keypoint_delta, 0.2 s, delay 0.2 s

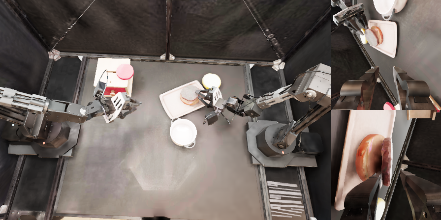R 165 809 398, -75 43 50, -36 -90 24, 28. L -103 714 300, 66 61 44, -55 79 -27, 25. Camera 871, 2 93 37, 100 -2 0

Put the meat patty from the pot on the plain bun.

R515508489501502500498493501 L500500500502497501497504499
